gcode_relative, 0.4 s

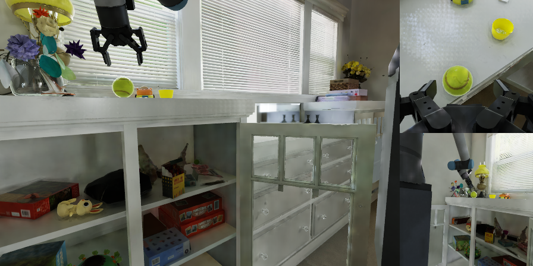R 692 137 491, 36 -45 -82, -77 -63 1, 85. Camera 120 539 349, 59 -80 -11, -81 -59 -2

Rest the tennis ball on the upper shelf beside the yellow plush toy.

G91 G1 X-0.8 Y4.4 Z-1.2 A-0.5 B-0.4 C0.0 S85.0
